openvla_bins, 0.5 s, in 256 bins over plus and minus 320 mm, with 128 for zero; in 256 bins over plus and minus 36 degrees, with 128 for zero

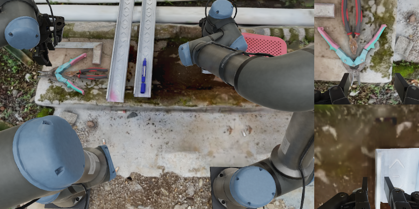R 207 -207 1099, -3 37 93, 100 5 1, 26. L -389 -174 883, -5 42 91, 3 91 -42, 66. Camera 973, -1 -36 -93

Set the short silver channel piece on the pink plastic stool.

128 129 131 127 128 128 0 128 128 128 128 128 128 193
